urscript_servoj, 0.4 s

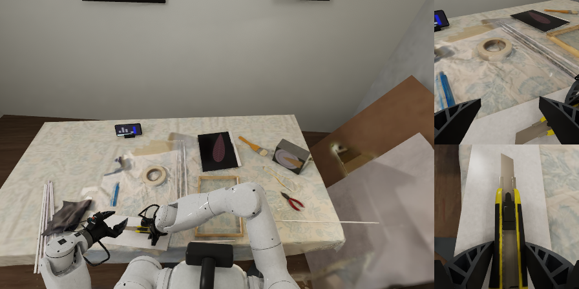R joints 28 -107 -26 -95 124 27 -10, 240 284 36, 7 50 -86, 100 -2 7, 34. L joints 129 -64 -166 -127 -15 49 -81, 260 422 124, 77 -29 -57, -36 -93 0, 80. Camera -88 -28 1056, 65 4 -76, 7 -100 0
servoj([0.4882, -1.8615, -0.4550, -1.6567, 2.1644, 0.4784, -0.1707]) # right
rq_move(146) # right
servoj([2.2537, -1.1113, -2.9036, -2.2242, -0.2637, 0.8499, -1.4183]) # left
rq_move(0) # left

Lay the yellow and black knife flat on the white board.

servoj([0.4526, -1.8565, -0.4503, -1.6568, 2.1392, 0.4873, -0.1908]) # right
rq_move(255) # right
